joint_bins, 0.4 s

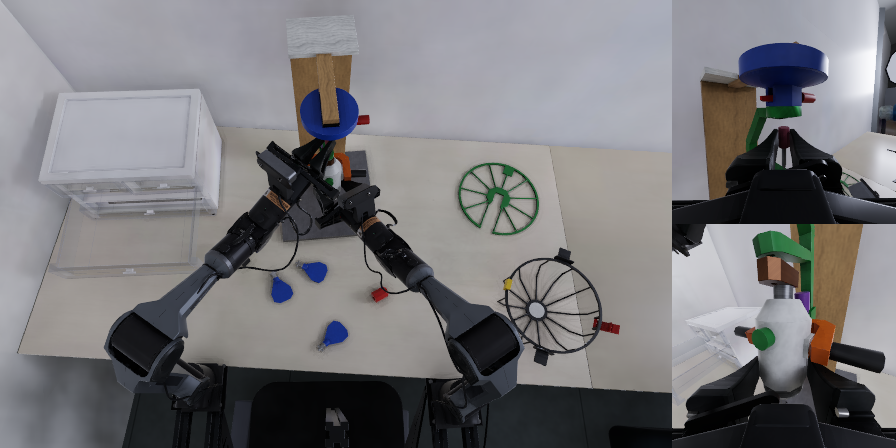R joints 28 101 -61 -11 -25 19, 420 19 251, 75 63 -20, 61 -78 -15, 58. L joints -32 93 -66 12 -37 -11, 429 28 417, 78 -58 25, -59 -81 0, 14. Camera -6 -3 1088, 37 0 -93, 6 -100 2

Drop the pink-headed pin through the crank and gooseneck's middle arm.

128 128 128 128 127 128 138 128 128 128 128 128 128 23
